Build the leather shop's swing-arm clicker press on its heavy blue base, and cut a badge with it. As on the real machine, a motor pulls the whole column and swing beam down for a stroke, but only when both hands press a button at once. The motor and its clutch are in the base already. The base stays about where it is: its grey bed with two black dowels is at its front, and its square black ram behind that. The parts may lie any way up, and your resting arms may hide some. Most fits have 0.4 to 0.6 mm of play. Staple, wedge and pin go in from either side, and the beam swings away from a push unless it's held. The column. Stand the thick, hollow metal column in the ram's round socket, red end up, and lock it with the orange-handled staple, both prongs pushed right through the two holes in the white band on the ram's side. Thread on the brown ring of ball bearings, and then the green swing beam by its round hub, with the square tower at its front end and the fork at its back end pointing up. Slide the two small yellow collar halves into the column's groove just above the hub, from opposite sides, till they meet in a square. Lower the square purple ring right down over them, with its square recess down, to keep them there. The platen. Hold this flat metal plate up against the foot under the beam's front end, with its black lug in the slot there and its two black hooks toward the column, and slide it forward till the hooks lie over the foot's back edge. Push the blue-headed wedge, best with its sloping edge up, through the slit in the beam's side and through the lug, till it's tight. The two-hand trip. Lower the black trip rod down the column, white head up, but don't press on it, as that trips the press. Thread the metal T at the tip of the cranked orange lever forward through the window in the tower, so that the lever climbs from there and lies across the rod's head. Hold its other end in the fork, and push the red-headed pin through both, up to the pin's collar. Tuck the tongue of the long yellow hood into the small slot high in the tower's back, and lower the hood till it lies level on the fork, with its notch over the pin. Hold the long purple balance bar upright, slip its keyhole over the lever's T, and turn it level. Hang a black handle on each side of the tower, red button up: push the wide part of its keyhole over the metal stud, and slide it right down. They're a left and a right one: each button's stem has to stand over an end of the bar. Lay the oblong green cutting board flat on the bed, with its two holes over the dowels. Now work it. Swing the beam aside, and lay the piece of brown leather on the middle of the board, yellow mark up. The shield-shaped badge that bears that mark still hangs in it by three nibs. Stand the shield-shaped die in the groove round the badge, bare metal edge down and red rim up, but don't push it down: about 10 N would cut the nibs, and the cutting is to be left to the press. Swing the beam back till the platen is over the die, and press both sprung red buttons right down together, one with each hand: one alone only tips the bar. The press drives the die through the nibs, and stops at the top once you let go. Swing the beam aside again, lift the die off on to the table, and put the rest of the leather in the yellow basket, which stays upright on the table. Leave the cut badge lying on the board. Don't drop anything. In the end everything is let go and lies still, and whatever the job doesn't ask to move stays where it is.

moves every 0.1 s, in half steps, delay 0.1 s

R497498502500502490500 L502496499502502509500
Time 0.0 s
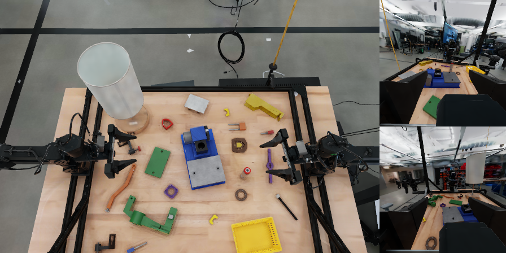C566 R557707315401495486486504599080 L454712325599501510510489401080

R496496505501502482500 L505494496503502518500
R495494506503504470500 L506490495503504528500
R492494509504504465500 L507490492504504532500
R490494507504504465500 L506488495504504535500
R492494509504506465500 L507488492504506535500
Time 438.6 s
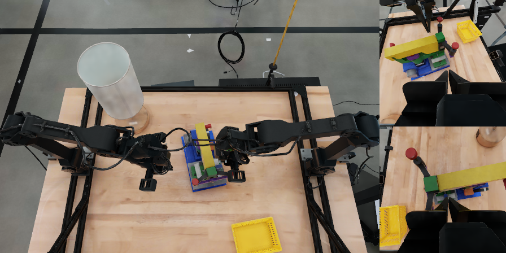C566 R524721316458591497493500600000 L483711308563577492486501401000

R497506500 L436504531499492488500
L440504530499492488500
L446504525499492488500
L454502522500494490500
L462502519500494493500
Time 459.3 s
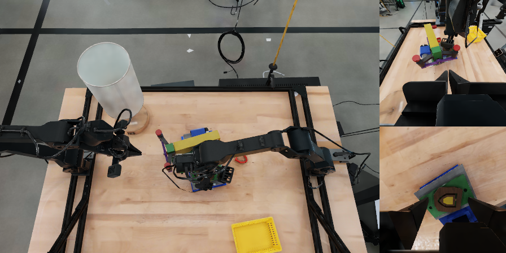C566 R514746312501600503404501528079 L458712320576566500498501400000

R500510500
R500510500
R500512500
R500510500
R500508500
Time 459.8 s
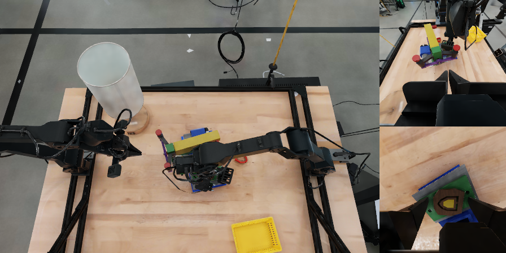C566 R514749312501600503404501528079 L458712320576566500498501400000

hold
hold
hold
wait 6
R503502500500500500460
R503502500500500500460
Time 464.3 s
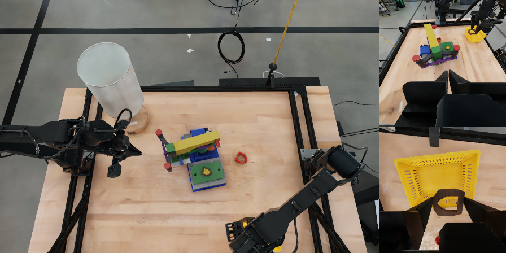C566 R552747263501600503401502486061 L458712320576566500498501400000

R525518466498490501490
R513530478
R509538488
R504536492500498500490
R504524495
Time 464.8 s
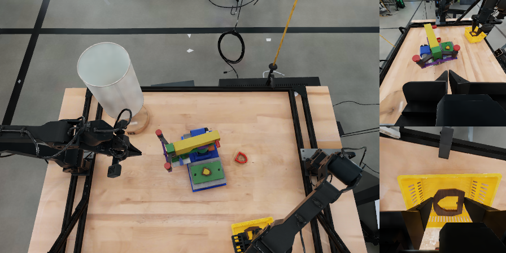C566 R556754257501600503402501480061 L458712320576566500498501400000

R500520497
R499516498
R499516498
R500512500
R500510500
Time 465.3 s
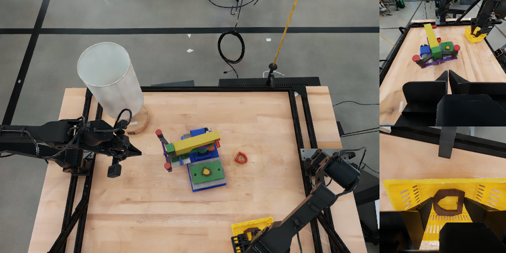C566 R557759256501600503402501480061 L458712320576566500498501400000

R500508500
R499508498
R499508498
R500508500
hold
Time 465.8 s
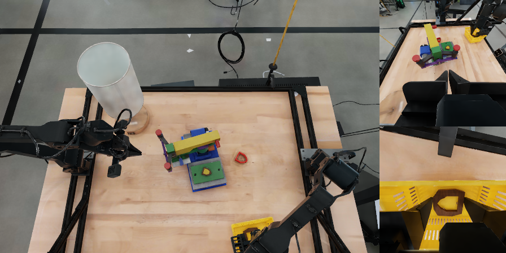C566 R557761256501600503402501480061 L458712320576566500498501400000

hold
hold
hold
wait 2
R500500500500500500515 L499502498502500499540
R500500500500500500515 L500502500502500499540
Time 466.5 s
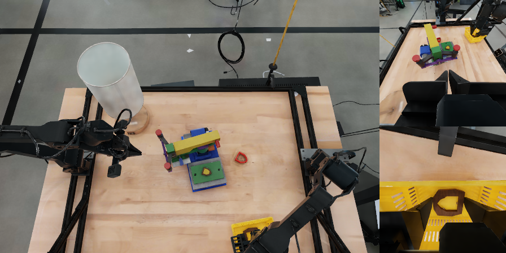C566 R557762256501600503402501480061 L458712320576565499498501400005

R500500500500500500514 L499500498500500500540
L500500500500500500538
L500500500500500500525
L500500500500500500511
hold
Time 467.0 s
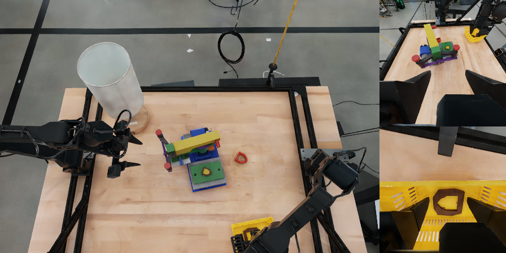C566 R557762256501600503402501480075 L458712320576565500498502400067

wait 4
R500472500
R500446500
R498438521493508508500
R497446542488516511500
R495458541488516511500
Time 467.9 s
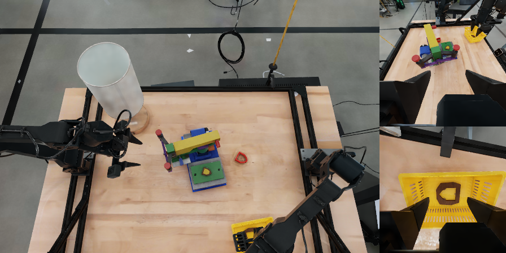C566 R557752259498600501402498483075 L458712320576565500498502400067

R497460547488518514500
R498460554485520516500
R497472542490516513500
R497472542490518513500
R497466552486522515500
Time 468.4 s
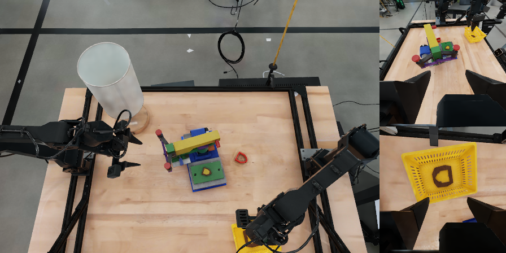C566 R556743270486599491401486498075 L458712320576565500498502400067

R497472542490518513500
R498472541490516513500
R498466551486522515500
R497472540491518512500
R499472538491518512500
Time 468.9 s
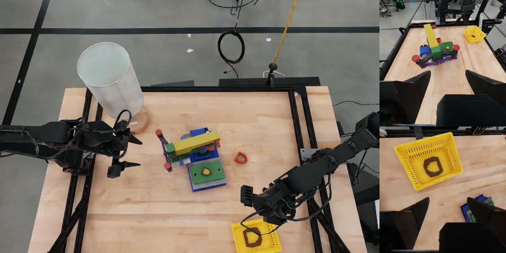C566 R555735282472595485405475518075 L458712320576565500498502400067

R495464551489522518500
R497476540491518512500
R498474537492518513500
R497464550490524517500
R495458564488530521500
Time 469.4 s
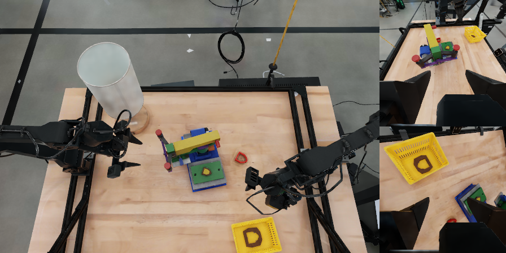C566 R554728292459589483413466535075 L458712320576565500498502400067

R495460561488530521500
R497462560490530520500
R497462560490530520500
R496464558492528519500
R497470550493524518500
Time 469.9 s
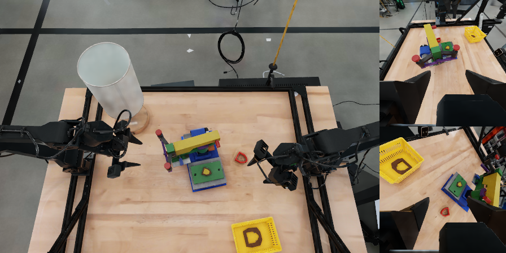C566 R553718307440579489432457559075 L458712320576565500498502400067

R498478537495518514500
R498484531497516512500
R499488528497514510500
R499490526497512510500
R500492520498510507500
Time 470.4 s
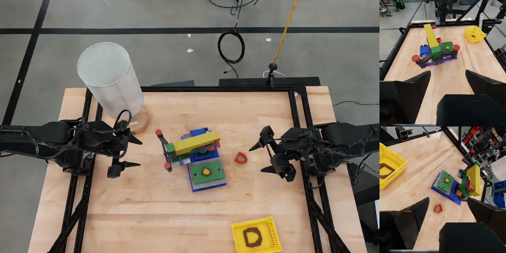C566 R552713316430571496447452570075 L458712320576565500498502400067

R499494516499508506500
R500496513498506504500
R498498511498506504500
R499498508498506504500
R500500510500506503500
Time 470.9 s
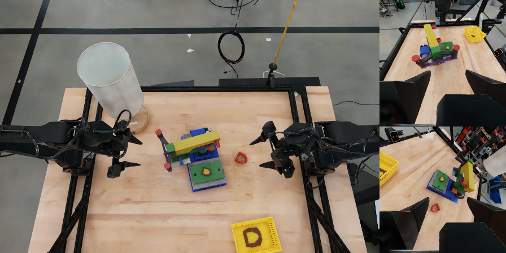C566 R552712320427568499454451574075 L458712320576565500498502400067

R498500511501506504500
R498500511501504504500
R499498506
hold
hold
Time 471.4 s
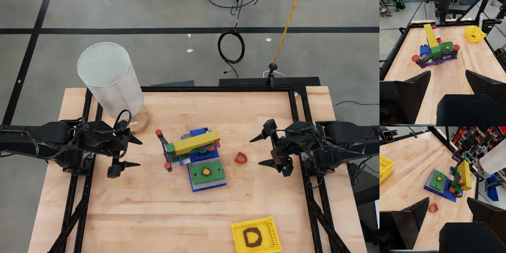C566 R552712322425566502458450576075 L458712320576565500498502400067

hold
hold
hold
hold
hold
